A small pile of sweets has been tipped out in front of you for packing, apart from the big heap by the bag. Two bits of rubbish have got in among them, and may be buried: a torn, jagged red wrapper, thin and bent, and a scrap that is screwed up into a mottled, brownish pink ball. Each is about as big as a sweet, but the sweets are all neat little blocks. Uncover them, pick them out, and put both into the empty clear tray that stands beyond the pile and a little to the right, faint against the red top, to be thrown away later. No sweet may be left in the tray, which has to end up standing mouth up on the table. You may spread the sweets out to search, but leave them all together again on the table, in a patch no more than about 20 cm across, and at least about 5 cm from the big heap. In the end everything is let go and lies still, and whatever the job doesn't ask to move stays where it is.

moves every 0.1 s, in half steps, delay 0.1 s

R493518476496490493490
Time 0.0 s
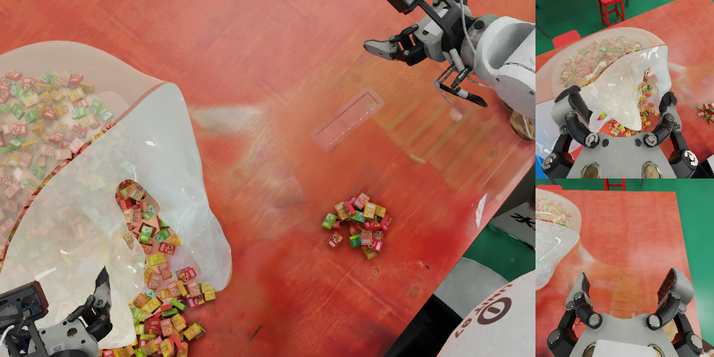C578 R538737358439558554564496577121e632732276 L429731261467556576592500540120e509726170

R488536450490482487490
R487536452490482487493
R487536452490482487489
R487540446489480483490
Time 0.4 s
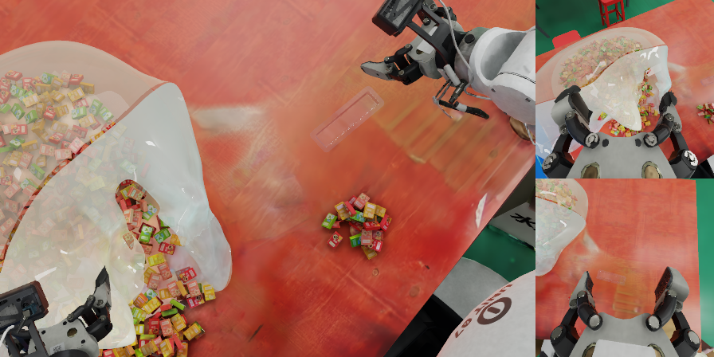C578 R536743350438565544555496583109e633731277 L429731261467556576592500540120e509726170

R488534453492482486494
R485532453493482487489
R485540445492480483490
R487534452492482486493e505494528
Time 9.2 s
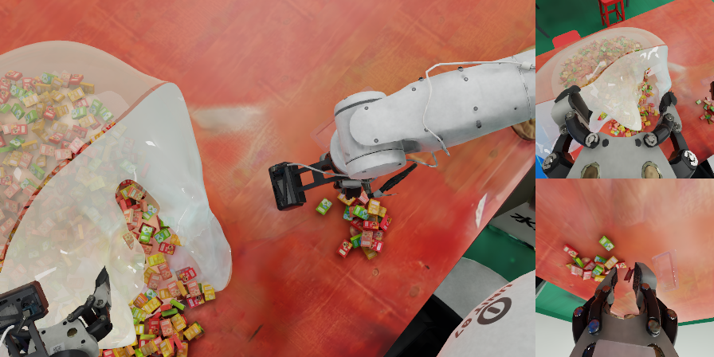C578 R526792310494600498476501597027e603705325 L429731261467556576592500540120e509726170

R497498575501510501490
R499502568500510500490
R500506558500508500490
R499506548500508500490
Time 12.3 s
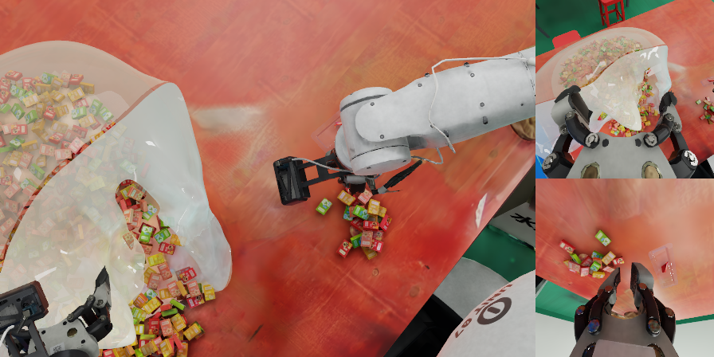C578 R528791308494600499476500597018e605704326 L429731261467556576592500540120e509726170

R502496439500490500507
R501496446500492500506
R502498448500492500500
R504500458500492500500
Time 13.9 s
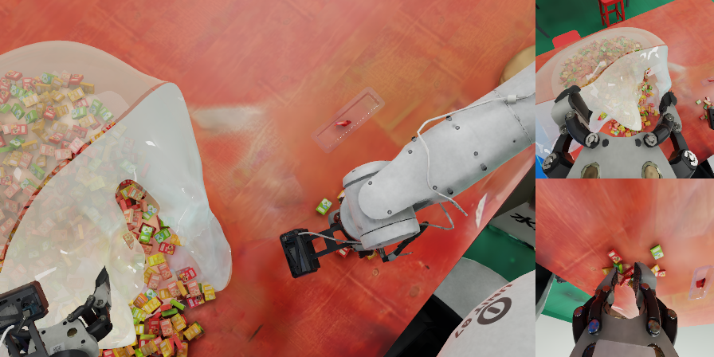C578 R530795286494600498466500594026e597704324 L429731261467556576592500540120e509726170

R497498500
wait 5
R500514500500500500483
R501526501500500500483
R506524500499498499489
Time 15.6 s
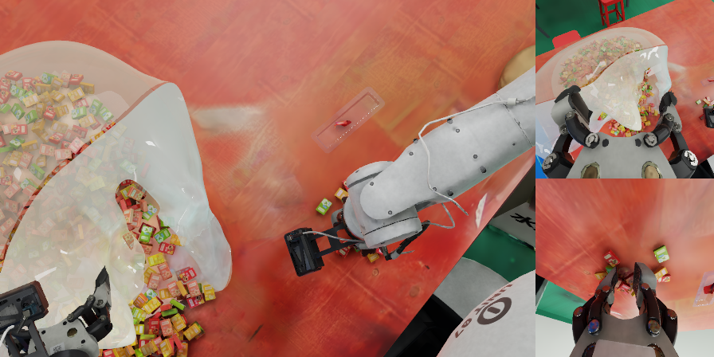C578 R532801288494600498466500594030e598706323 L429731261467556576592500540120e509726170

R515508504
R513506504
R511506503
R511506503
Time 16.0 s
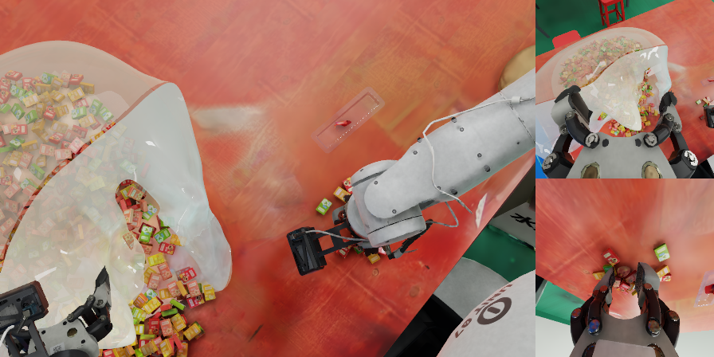C578 R533801288493600498466500594035e600706324 L429731261467556576592500540120e509726170

R511506503
R511506503
R510506502
R510506502
R508506500
R508506500
R508506500
R508506500
R510506502
R510506502
R508506500
R508506500
R504500499
R500494497
R501494496500500497471
R502494493500500500471
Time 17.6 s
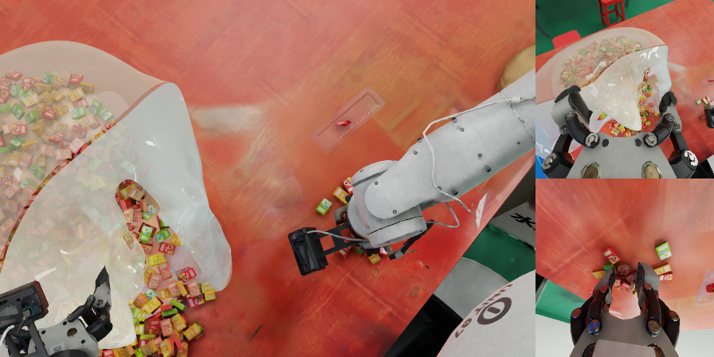C578 R533801288494600498466500594030e600706324 L429731261467556576592500540120e509726170

R506496497500500500475
R513500502500500500491
R513500504
R506502503500500500512
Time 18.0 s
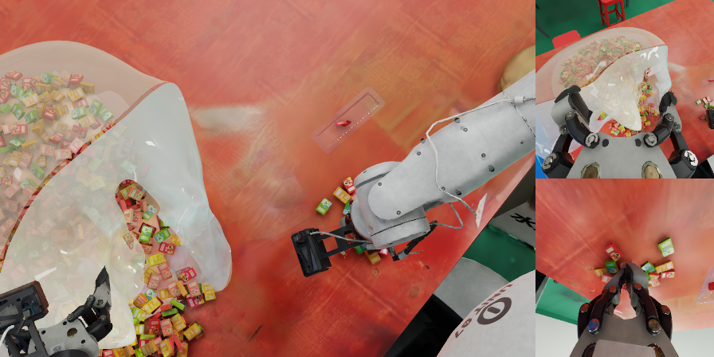C578 R535800287495600498466500594000e600705324 L429731261467556576592500540120e509726170

R500502503500500500512
R497504503500500500521
R497506503500500500513
R499508499499500501510
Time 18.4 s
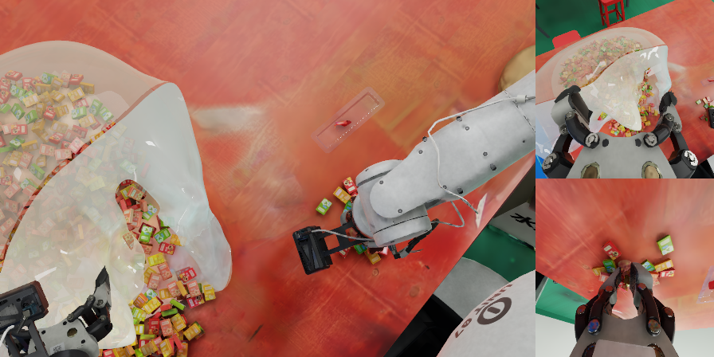C578 R535800288494600498466500594017e601705324 L429731261467556576592500540120e509726170

R500510494499500501505
R500510494
R502510493
R502510493
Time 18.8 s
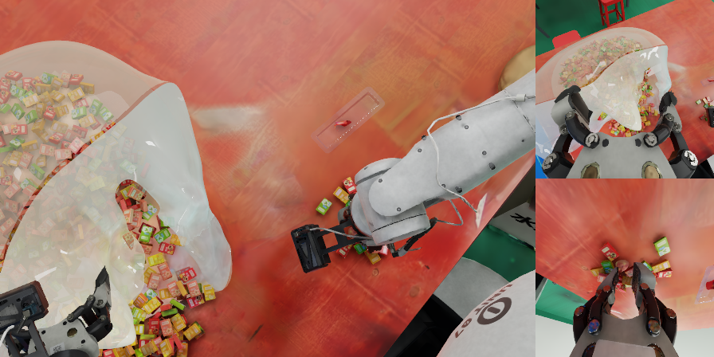C578 R534800289494600498466500594023e601705325 L429731261467556576592500540120e509726170

R504510493
R504510493
R504510493
R504510493
R504510493
R504510493
R504510493
R504510493
R504510493
R504510493
R503500494
R500490497
R499492493499484499500
R493496493500470500500
R489500494501464501500
R487500496501464501500
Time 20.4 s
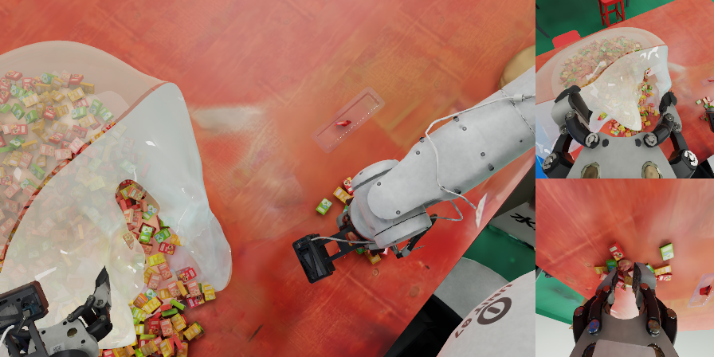C578 R534800287495600496453501588024e599704325 L429731261467556576592500540120e509726170

R490502498500480500500
R493504501
R497508503
R499512499
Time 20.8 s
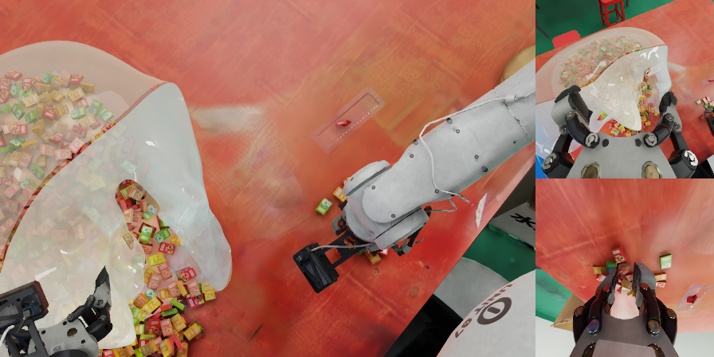C578 R533800286495600496443501582024e597703325 L429731261467556576592500540120e509726170

R499510499
R500506500
hold
hold
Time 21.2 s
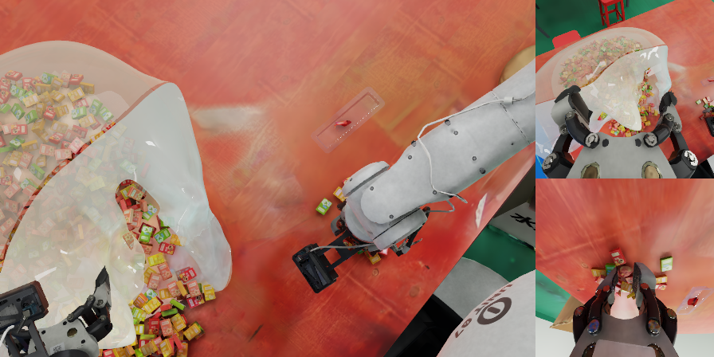C578 R533802286495600496443501582024e596704324 L429731261467556576592500540120e509726170

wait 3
R500504500501500501476
R500504500501500501476
R501502499500500500479
R503502500500500497479
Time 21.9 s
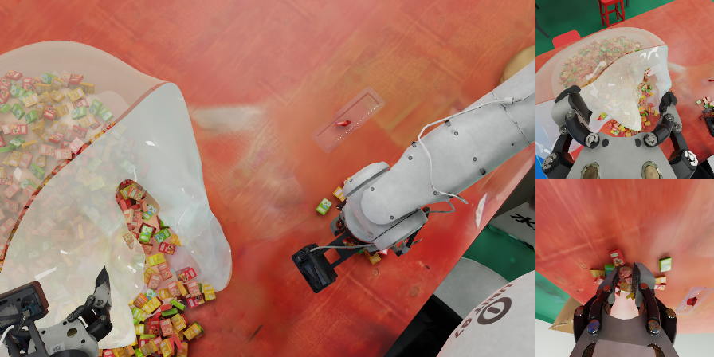C578 R532802287494600496443500582022e597704324 L429731261467556576592500540120e509726170

R503502500501500499479
R503482500
R503462500
R497450500
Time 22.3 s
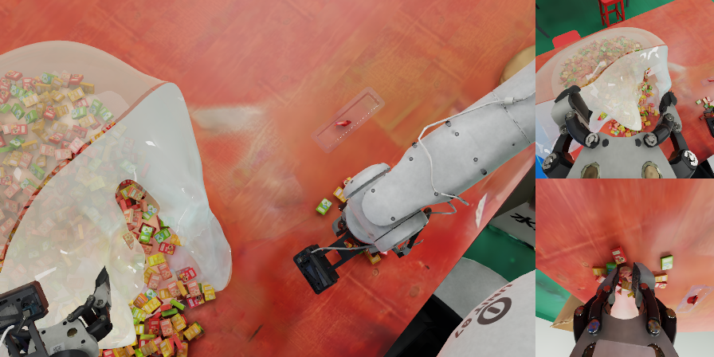C578 R533800286496600497443500582022e597703325 L429731261467556576592500540120e509726170

R493446501
R494466503
R493486504
R497496503
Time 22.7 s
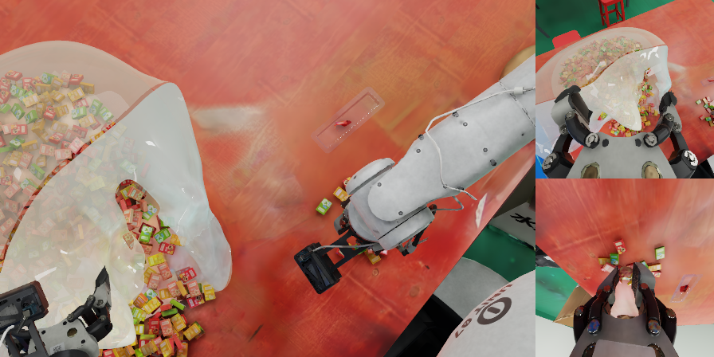C578 R533793286495600497442500582022e597701327 L429731261467556576592500540120e509726170

R497496503
R497496503
R497496503
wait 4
R502500528
R503500558
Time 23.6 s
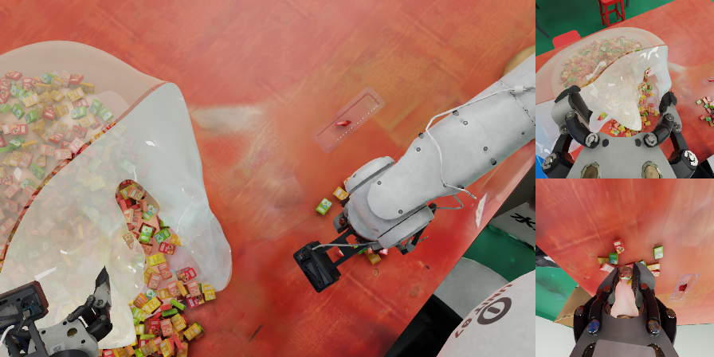C578 R533792287495600497442500582022e598700327 L429731261467556576592500540120e509726170

R502500576
R502500576
R503500578
R503498575
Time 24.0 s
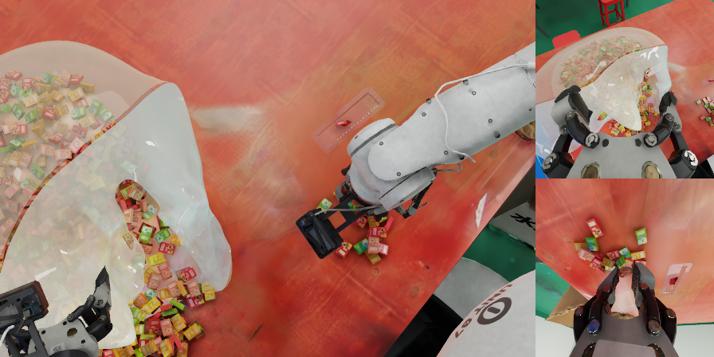C578 R534792301495600496442500581022e602697330 L429731261467556576592500540120e509726170

R503498575
R502500576
R502500576
R503500575e517498503
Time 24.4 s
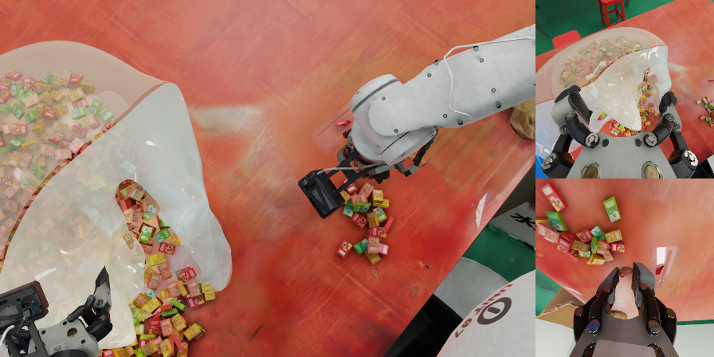C578 R534792315495600496442500581021e606693333 L429731261467556576592500540120e509726170

R504498576e516500502
R504502574
R503506567
R502506559
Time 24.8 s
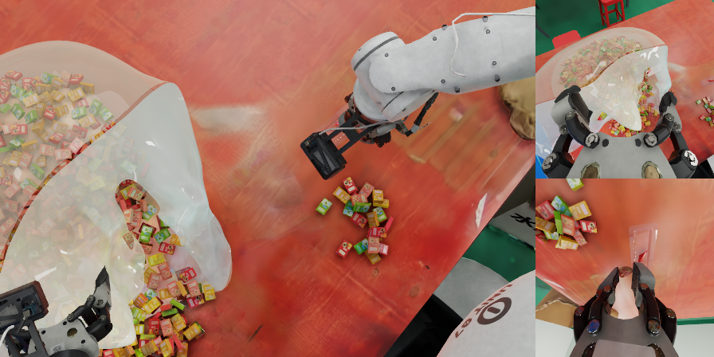C578 R535792330495600496442500582021e608692333 L429731261467556576592500540120e509726170

R502506548
R501506538
R501504527
R500510514
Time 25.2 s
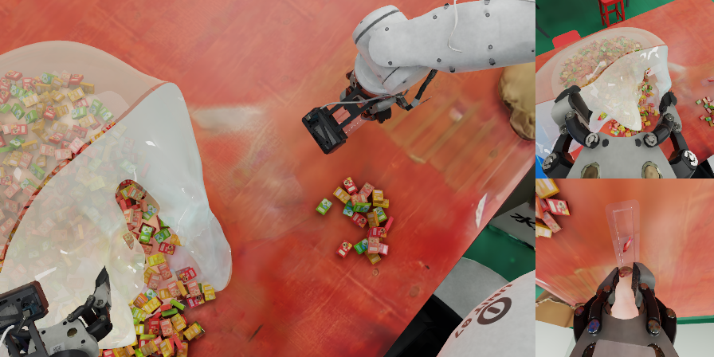C578 R536793339495600497443500582021e607692334 L429731261467556576592500540120e509726170

R497516506
R499520501
R501520499
R504518499
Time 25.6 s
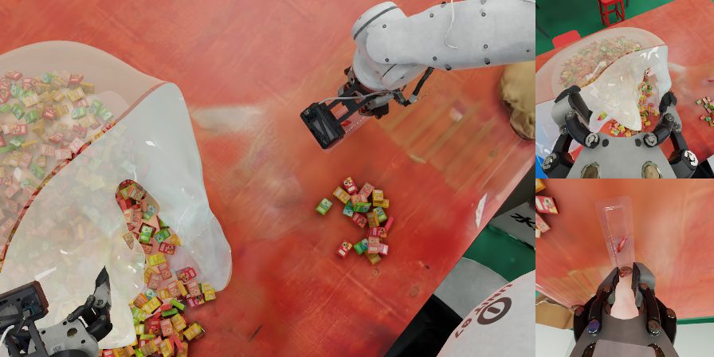C578 R535795340495600497443499582021e606693333 L429731261467556576592500540120e509726170

R503518497
R501518499
R501512499
R503506497
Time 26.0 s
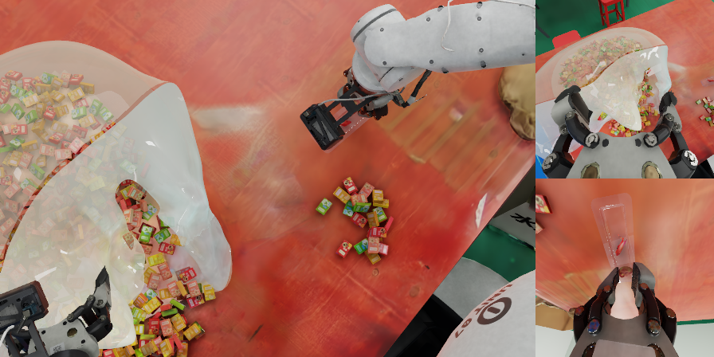C578 R535798341495600497443499582021e605694333 L429731261467556576592500540120e509726170

R503504497
R503504497
R503504497
R503504497
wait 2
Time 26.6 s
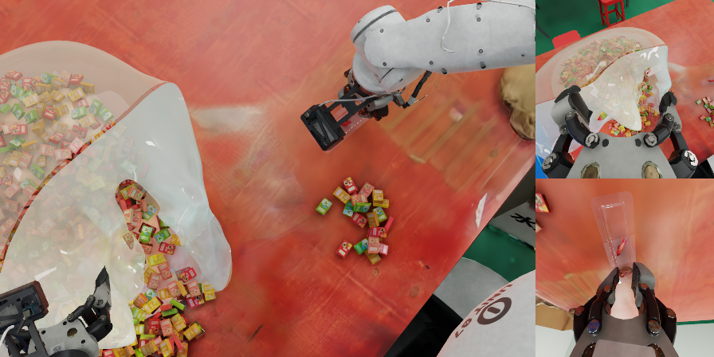C578 R536798341495600497443500582021e605694332 L429731261467556576592500540120e509726170

hold
hold
R499500499499500499514
R499500499499500499512
R499500501500500500510
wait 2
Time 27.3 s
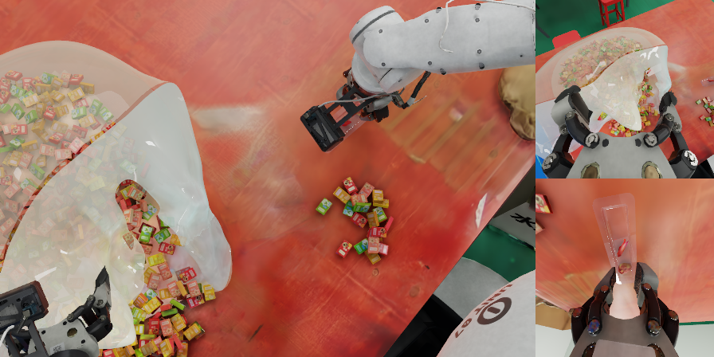C578 R536799340495600496443500582032e605694332 L429731261467556576592500540120e509726170

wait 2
R504464501
R506430503497500503500
R525414520493500513528
R550416529490500518528
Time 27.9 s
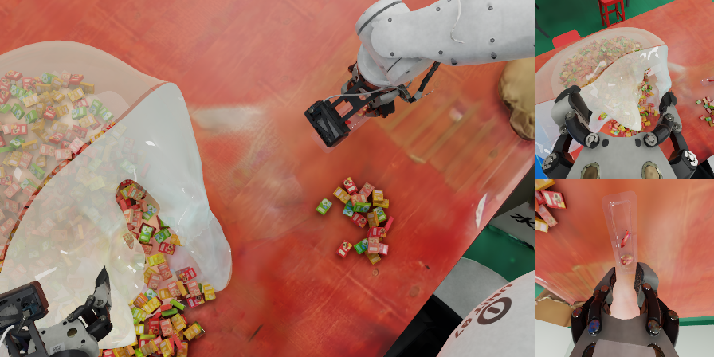C578 R537790340494600494442501582037e611690334 L429731261467556576592500540120e509726170

R574424539487502521540
R576428538485502525534
R581430544485502525540
R581430541484502524538
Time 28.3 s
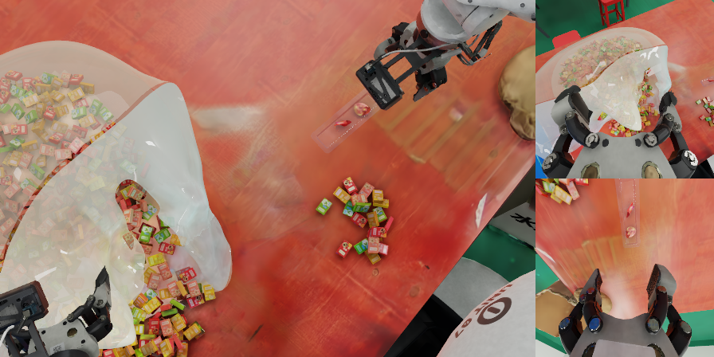C578 R552776347478596483442501581088e632681335 L429731261467556576592500540120e509726170

R548458529491502514525
R514486514500502506511
R497496500
hold
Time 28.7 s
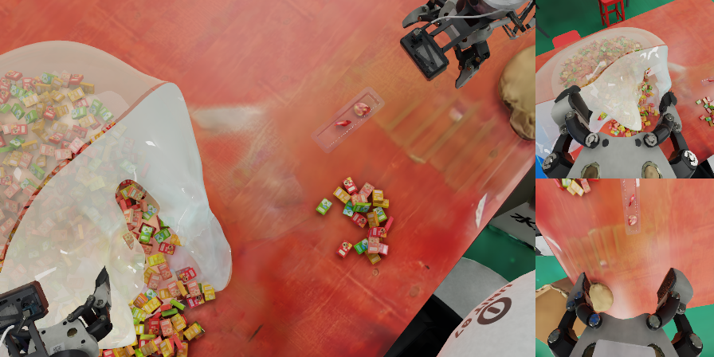C578 R560769351470593479443500582119e643677333 L429731261467556576592500540120e509726170

hold
hold
hold
hold
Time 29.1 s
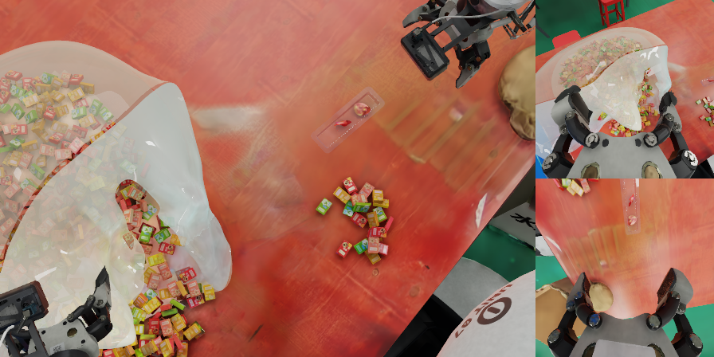C578 R560769351470593479443500582119e643677332 L429731261467556576592500540120e509726170

hold
hold
hold
hold
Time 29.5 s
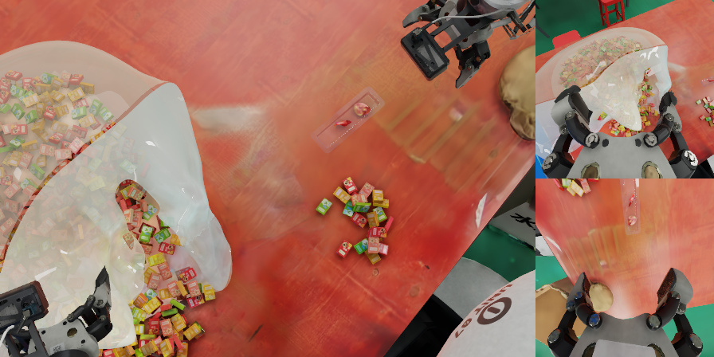C578 R560769351470593479442500582119e644677332 L429731261467556576592500540120e509726170

hold
hold
hold
hold
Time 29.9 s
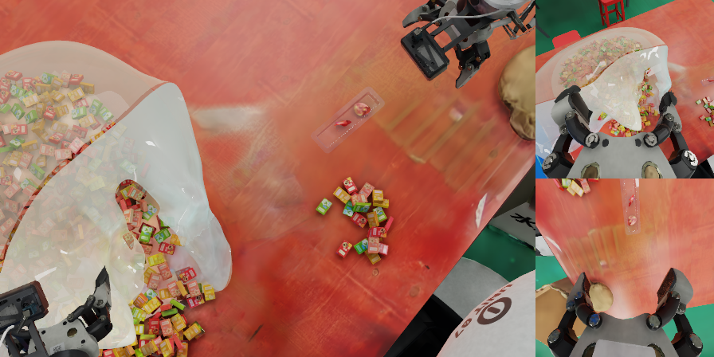C578 R560769351470593479443500582119e644677332 L429731261467556576592500540120e509726170

done
